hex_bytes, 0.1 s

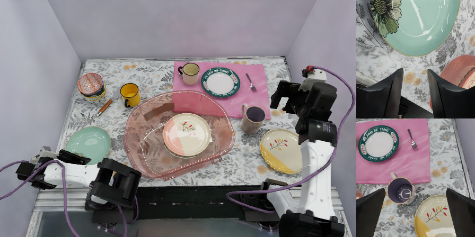R 373 673 483, 7 41 91, 99 8 -11, 91. L -383 863 310, -1 77 64, 44 -57 69, 37. Camera 958, -2 86 51, 100 2 0

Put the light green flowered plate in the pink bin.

80080080080080080001D81F7D681383880979F966
